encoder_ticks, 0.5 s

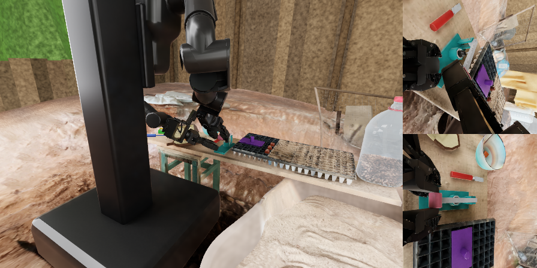R joints 47 -26 13 -124 -27 21 -27, 222 -221 79, 67 -1 -74, -1 -100 0, 30. L joints -7 9 -80 -64 17 -10 23, 223 -191 26, 59 -66 -46, -75 -66 0, 0. Camera -701 -649 447, 82 48 -32, 51 -86 0
2583,1756,2193,637,1742,2282,1743,30,1966,2153,1138,1323,2246,1929,2313,0

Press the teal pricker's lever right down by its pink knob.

2568,1763,2198,670,1737,2295,1746,0,1960,2157,1121,1334,2261,1929,2321,0
